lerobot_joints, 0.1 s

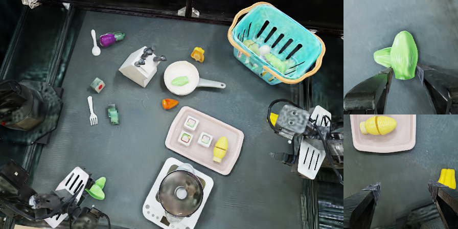R joints 20 -41 51 -14 63 44, -29 -262 152, 11 34 -94, 95 -32 -1, 62. L joints -50 6 38 20 43 -37, -205 229 20, 9 -21 -97, -88 44 -18, 31. Camera -139 -1 699, 26 2 -96, 12 -99 1
{"right_j1.pos": 19.9, "right_j2.pos": -41.0, "right_j3.pos": 51.1, "right_j4.pos": -14.1, "right_j5.pos": 63.1, "right_j6.pos": 44.2, "right_grip.pos": 99, "left_j1.pos": -49.8, "left_j2.pos": 5.8, "left_j3.pos": 37.7, "left_j4.pos": 19.8, "left_j5.pos": 43.3, "left_j6.pos": -37.3, "left_grip.pos": 49}

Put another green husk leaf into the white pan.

{"right_j1.pos": 19.9, "right_j2.pos": -41.0, "right_j3.pos": 51.1, "right_j4.pos": -14.1, "right_j5.pos": 63.1, "right_j6.pos": 44.2, "right_grip.pos": 99, "left_j1.pos": -49.5, "left_j2.pos": 5.2, "left_j3.pos": 36.8, "left_j4.pos": 19.7, "left_j5.pos": 43.4, "left_j6.pos": -37.4, "left_grip.pos": 44}
